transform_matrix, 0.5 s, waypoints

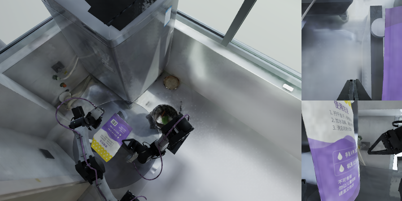R 217 -25 93, 92 25 -30, 29 5 95, 90. L 476 -37 82, 5 -54 -84, -100 -1 -6, 0. Camera 11 -11 1116, 25 -31 -92, -78 -63 0
right matrix: -0.252 0.292 0.923 0.217 0.968 0.053 0.247 -0.025 0.023 0.955 -0.296 0.093; gripper: 0.090
left matrix: -0.022 -0.998 0.053 0.476 -0.843 -0.010 -0.538 -0.037 0.538 -0.057 -0.841 0.082; gripper: 0.000

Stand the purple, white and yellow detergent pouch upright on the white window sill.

right matrix: -0.252 0.286 0.924 0.215 0.968 0.082 0.238 -0.025 -0.008 0.955 -0.298 0.090
left matrix: -0.014 -1.000 0.022 0.472 -0.838 0.000 -0.545 -0.039 0.545 -0.026 -0.838 0.077
